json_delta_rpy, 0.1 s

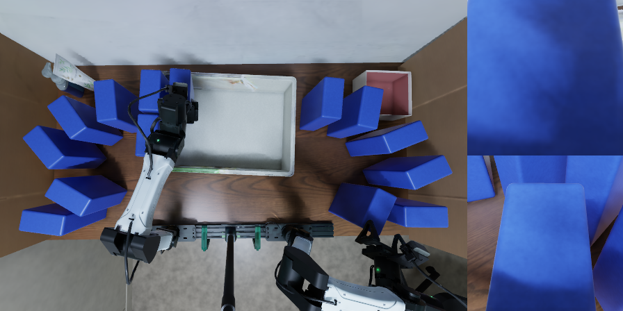R 83 -481 265, 76 -38 -53, -45 -89 -2, 93. L 519 174 211, 74 13 -66, -1 -98 -21, 78. Camera 289 -12 867, 6 0 -100, -1 -100 0

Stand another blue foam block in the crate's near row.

{"left": {"position": {"x": -0.6, "y": 0.0, "z": 8.2}, "rotation": {"roll": 0.0, "pitch": 0.2, "yaw": -0.1}, "grip": 0.83}}
